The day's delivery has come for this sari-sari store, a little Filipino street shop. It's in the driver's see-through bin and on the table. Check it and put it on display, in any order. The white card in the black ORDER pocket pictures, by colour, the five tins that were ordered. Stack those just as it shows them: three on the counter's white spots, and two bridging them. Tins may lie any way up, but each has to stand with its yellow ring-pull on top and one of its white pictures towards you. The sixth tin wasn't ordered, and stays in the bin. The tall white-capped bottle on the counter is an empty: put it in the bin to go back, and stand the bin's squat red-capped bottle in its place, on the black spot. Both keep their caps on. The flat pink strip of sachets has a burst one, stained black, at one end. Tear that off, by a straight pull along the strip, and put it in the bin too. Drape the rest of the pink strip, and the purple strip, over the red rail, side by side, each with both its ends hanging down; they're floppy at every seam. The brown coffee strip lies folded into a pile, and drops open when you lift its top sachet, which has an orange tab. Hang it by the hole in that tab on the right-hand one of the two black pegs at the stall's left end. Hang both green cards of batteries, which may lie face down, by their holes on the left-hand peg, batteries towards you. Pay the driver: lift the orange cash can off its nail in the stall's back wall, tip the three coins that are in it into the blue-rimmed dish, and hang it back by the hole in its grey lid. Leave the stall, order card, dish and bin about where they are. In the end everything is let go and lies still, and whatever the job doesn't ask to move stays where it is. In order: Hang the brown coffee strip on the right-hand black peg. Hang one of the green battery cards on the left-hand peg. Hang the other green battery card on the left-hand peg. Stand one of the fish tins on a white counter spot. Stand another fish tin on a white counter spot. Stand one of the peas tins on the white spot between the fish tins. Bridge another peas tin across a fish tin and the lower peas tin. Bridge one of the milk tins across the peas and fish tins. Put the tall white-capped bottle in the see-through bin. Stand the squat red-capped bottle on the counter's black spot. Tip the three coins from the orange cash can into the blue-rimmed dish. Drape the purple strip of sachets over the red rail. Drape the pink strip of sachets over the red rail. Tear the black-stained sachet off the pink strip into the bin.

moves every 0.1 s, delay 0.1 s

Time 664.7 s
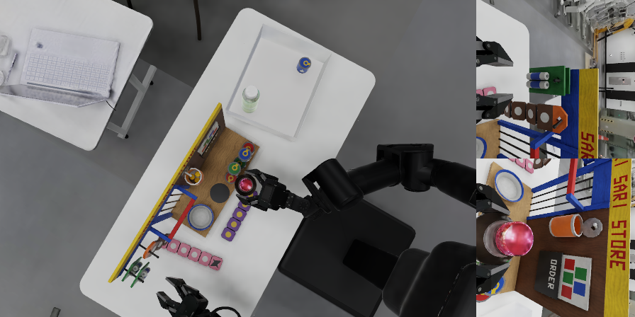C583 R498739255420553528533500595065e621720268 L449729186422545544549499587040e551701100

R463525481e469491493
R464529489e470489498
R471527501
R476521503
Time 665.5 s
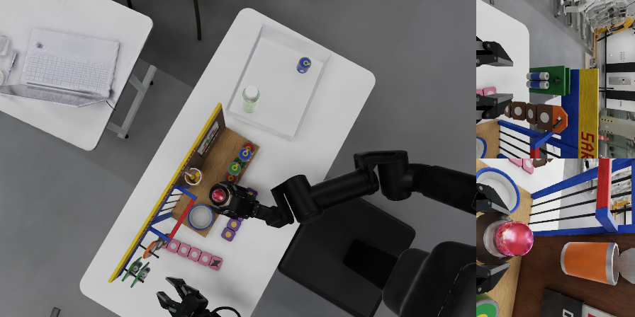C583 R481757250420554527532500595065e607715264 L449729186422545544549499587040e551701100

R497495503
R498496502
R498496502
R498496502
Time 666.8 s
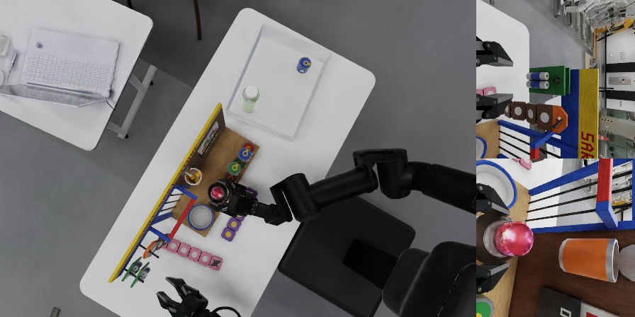C583 R480759250420553527533502594065e606715265 L449729186422545544549499587040e551701100

R500508501
R500506501
R500505500
R500503499
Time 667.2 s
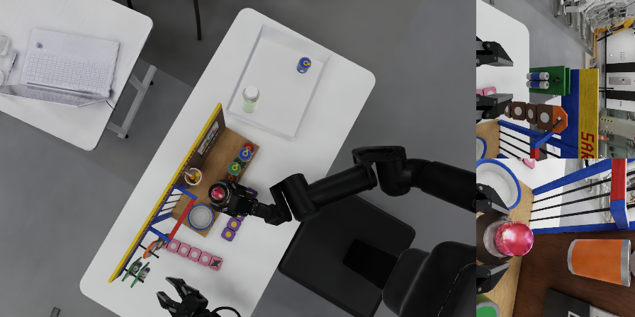C583 R480761251419552528533501594065e605714266 L449729186422545544549499587040e551701100

R500502498e497497504
R501502498e497497504
R501502500
R501502501
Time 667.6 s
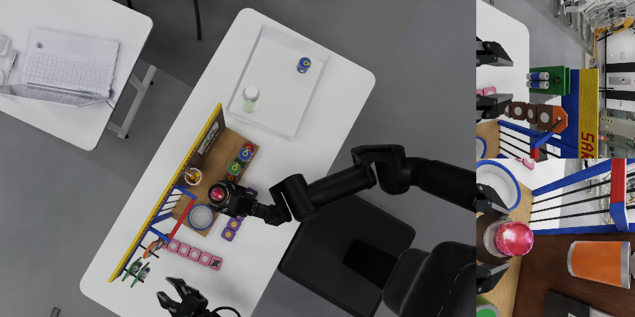C583 R480761251419552527532501595065e604713267 L449729186422545544549499587040e551701100

R501502500
R501502500
R501502500
R501502500
hold
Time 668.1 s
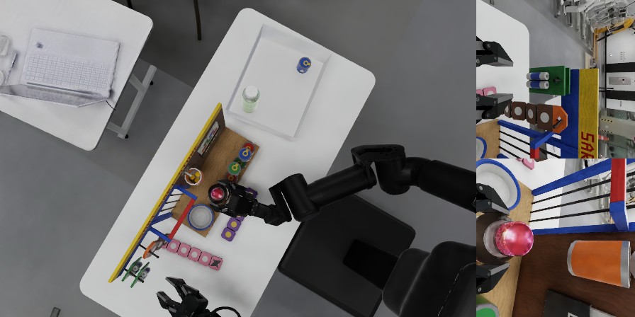C583 R480761251419552527533501595065e604713267 L449729186422545544549499587040e551701100

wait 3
R501501500500500500514
R501501500500500500510
R500501500500500500507
hold
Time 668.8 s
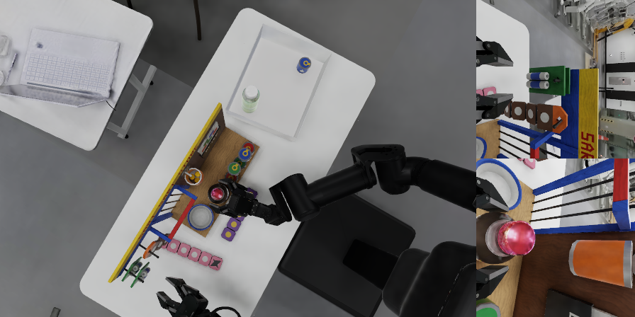C583 R480761251420553528533500595074e604713267 L449729186422545544549499587040e551701100

hold
R499498499
R499498499
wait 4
R502497499 L502500505501500501514
R504494498 L504500510501501502514
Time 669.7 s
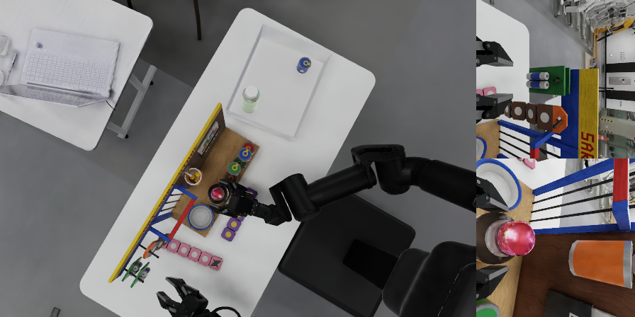C583 R480760250419552527532501595074e605713268 L449728186422544544549499587045e551702101

R511488498 L512503524502502504518
R515482498 L516503535504503505511
R522478500e514498522 L524504549506504506506
R529476503e518497527 L525503555506504508500
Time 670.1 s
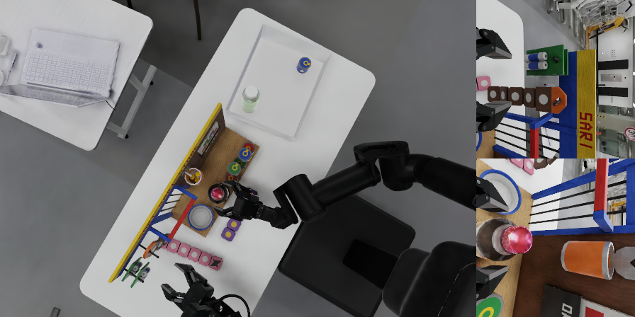C583 R486753249420553527533502594074e610713273 L454729198420535548551500586062e553707107

R539483519501499499500 L529505561507505508500
R548491531 L528505560507505508500
R554496541500501498500 L529506560507505507500
R555495539 L528505559507505508500
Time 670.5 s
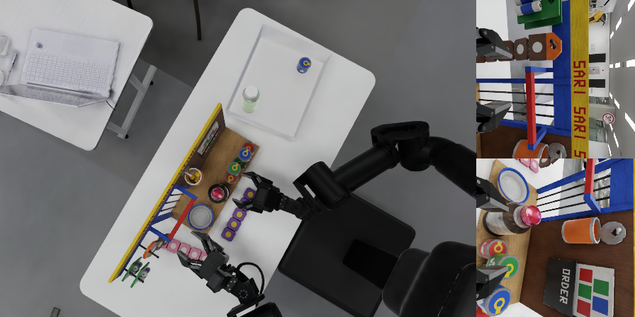C583 R504747260420554527533502595074e624711287 L465731222419520556557499582062e556716120

R554495539500500498500 L528505559506505508500
R554496538 L528505559506505508500e513516545
R553494539501500498500e556476524 L524503551506504507500e511512541
R554495538500500497500e555470521 L520505543505503504500
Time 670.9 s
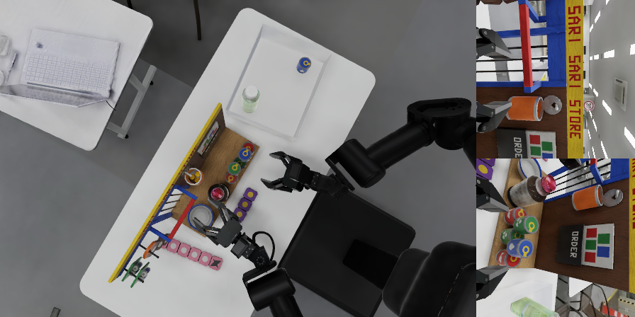C583 R525744275420555526532501595074e645702300 L475732245422504562562500578062e560722134

R548497533 L512502529503502503500
R541498529 L508500519502502502500
R528499519 L503500508
R518501512 L501500504
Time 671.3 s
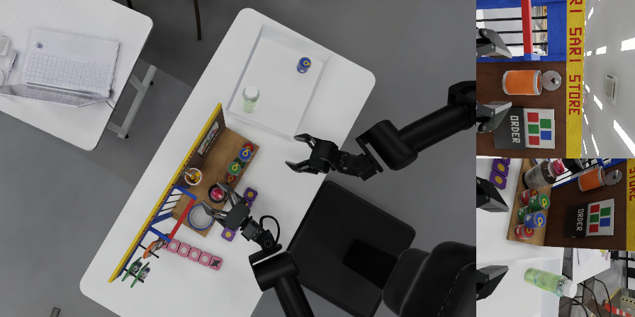C583 R540742287421556526532501595074e661692306 L478733253423500564564500577062e561723142

R508501505 L500499502e493497499
R504501502 L501498502e493497499
hold
hold
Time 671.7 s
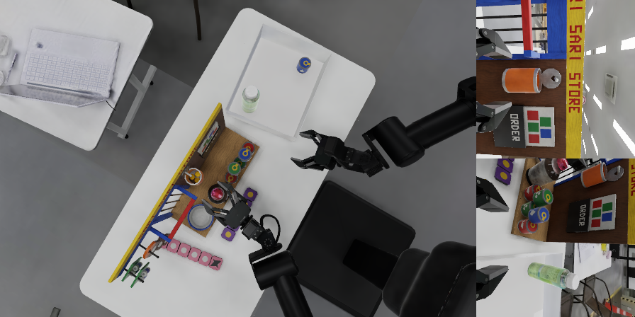C583 R542742288421556526532501595074e663688308 L478733253423500564564500577062e559723142

hold
hold
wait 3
L497499502
L494500504
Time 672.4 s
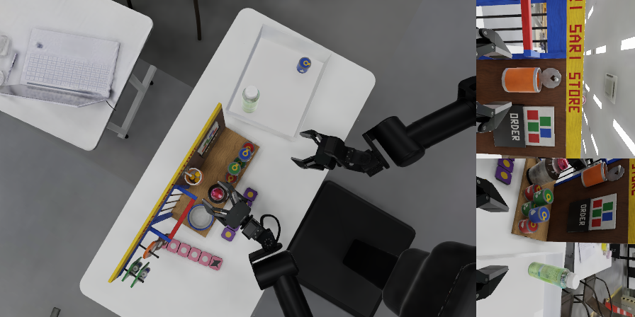C583 R543742288422556526532501595074e663688308 L478733254423500564564500577062e559722143

L487500512
L481499518
L476497522
L473497523e479486530
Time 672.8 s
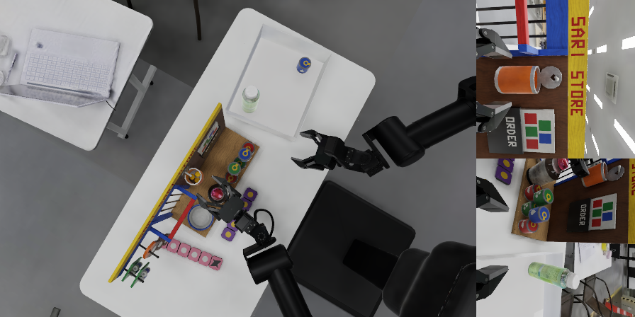C583 R543742288422556526532501595074e663688308 L471733260423500564564500577062e555721149

L480497517e481487521
L487496511
L495499507
L498500504
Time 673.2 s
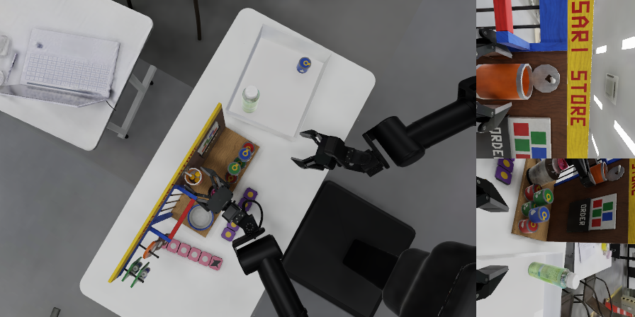C583 R543742288422556526532501595074e663688308 L465733264423500564564500577062e550717156

L500500502501501500466
L500500501501501500466e495497499
L500500501500500500477e495497499
L500500500499500501479
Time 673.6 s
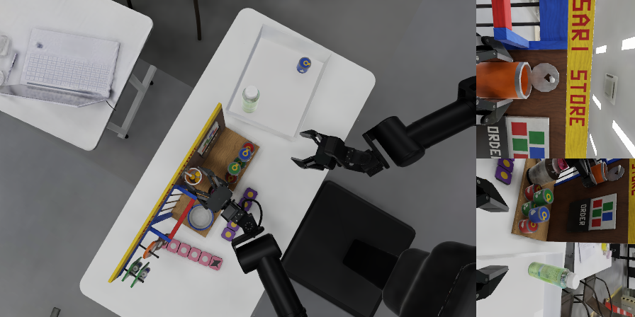C583 R543742288422556526532501595074e663688308 L465733265423499564564499577049e550717157

L500500500500500500479
L500500500500500500479
hold
hold
hold
